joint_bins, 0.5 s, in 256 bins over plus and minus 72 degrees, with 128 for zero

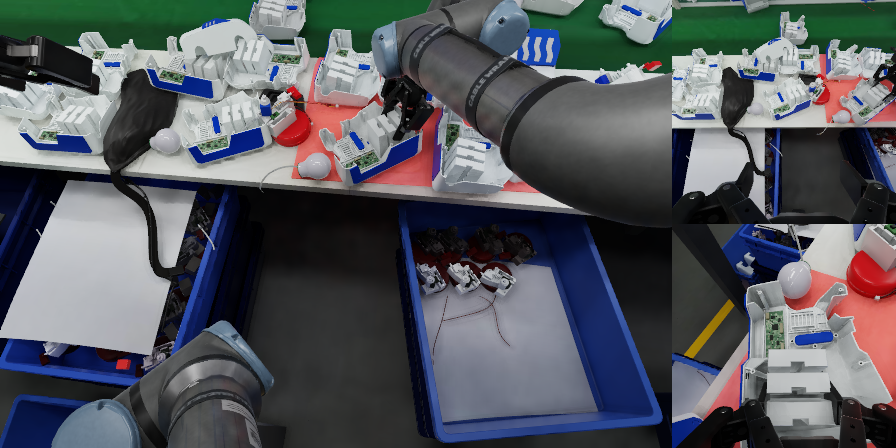R joints -63 -137 -68 -76 119 -97, 642 17 59, -37 36 -86, 84 53 -13, 59. L joints -43 -53 -110 -86 71 42, 368 374 433, 47 3 -88, 2 -100 -2, 87. Camera 75 -10 755, 43 14 -89, 15 -99 -8

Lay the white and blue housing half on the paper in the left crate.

129 136 132 119 129 132 55 93 108 133 136 148 62 197
